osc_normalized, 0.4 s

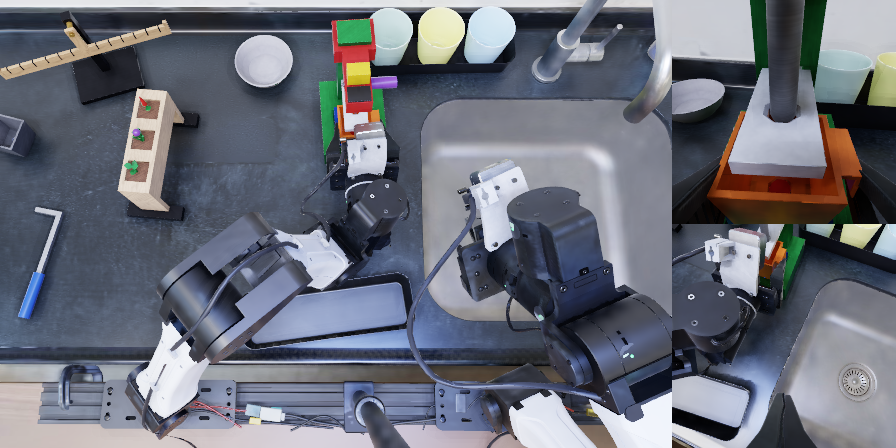R 216 -160 254, 56 23 -80, 38 -92 0, 0. L 413 -34 83, 98 8 -18, 8 -100 1, 64. Camera 60 0 885, 24 0 -97, 1 -100 0

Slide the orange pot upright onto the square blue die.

[0.000, 0.000, 0.000, 0.000, 0.000, 0.000, 1.00, 0.063, 0.012, 0.002, -0.002, 0.000, 0.005, 0.52]
